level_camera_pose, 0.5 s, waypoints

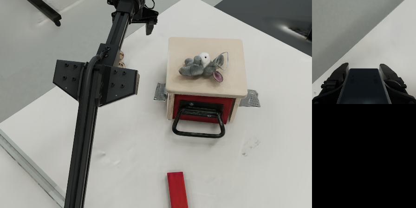R -48 525 604, -7 96 27, 99 5 9, 54. Camera 597, 0 80 59, 100 0 0
R488631401493596527599505509054

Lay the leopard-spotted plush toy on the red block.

R481629391498598519599499514056
